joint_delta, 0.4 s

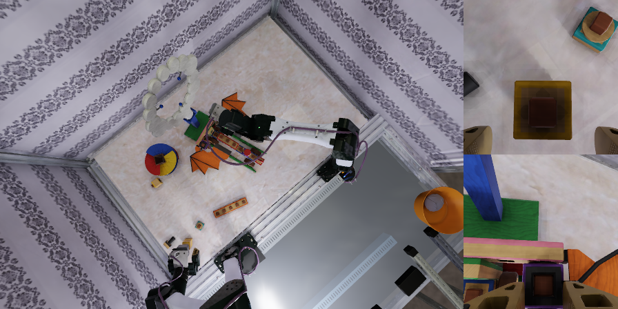R joints 35 118 97 -26 16 6, 475 -14 137, 68 16 -71, 36 -92 13, 23. L joints 69 86 46 -60 30 108, 149 451 56, 40 -32 -86, -62 -79 0, 65. Camera 259 98 950, 9 -6 -99, -65 -76 -1

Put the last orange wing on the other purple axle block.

R506492472535515508477 L500500500500500500501
